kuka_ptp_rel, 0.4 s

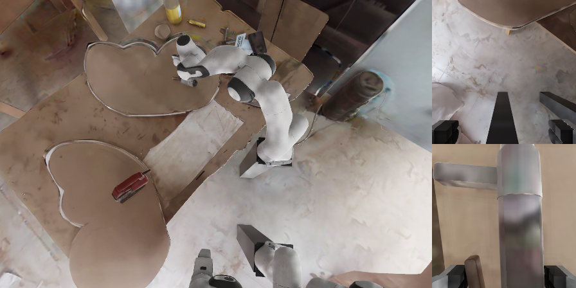R joints -40 38 0 -96 -4 134 112, 511 -754 119, -3 -4 -100, -96 27 1, 63. L joints 0 -38 0 -158 -1 120 45, 331 302 305, -1 -1 -100, 0 -100 1, 78. Camera 304 2 1289, 2 -25 -97, -100 -7 0

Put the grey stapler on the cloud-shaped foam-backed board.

R: PTP_REL {A1 12.29, A2 6.75, A3 0.26, A4 11.54, A5 0.06, A6 -5.15, A7 1.71}
R: GRIP(22.6)
